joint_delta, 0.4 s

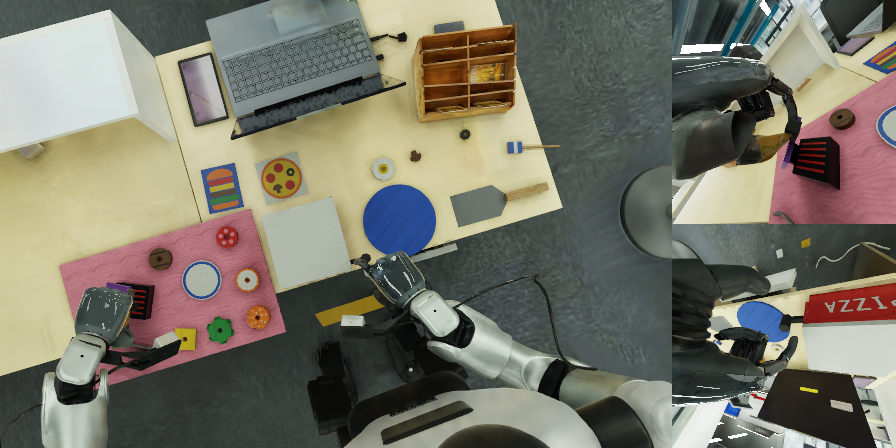R joints -5 0 44 -96 74 15 29, 279 -5 97, 18 30 -94, 94 22 25, 68, tips 23 95 132, 19 169 137, 2 107 74, -20 110 78, -39 109 74. L joints -40 63 -51 -76 -46 -4 -22, 395 474 129, 9 22 -97, -92 40 1, 17, tips 56 -117 111, 57 -143 128, 28 -105 68, 7 -114 72, -12 -119 68. Camera 348 44 1263, 6 -2 -100, -34 -94 0

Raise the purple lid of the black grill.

R500500500500500500500505t500501500i500500500 L443507513576479494458493t500499500i500499500
